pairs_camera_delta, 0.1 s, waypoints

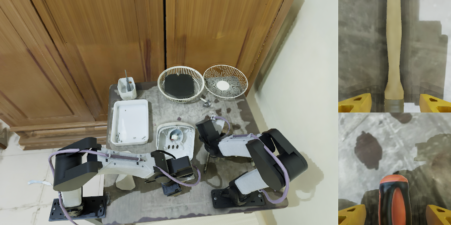R 204 97 976, 21 -17 96, 95 27 -17, 55. L 16 290 848, 21 50 84, 29 79 -54, 43. Camera 880, 0 -57 -82

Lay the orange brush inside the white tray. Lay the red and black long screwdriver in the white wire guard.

R: position x=-3 y=+6 z=+4 rotation rx=-1.7 ry=-0.8 rz=-1.4 grip=-43 | L: position x=-7 y=+4 z=+4 rotation rx=-0.3 ry=-1.3 rz=-0.1 grip=-43
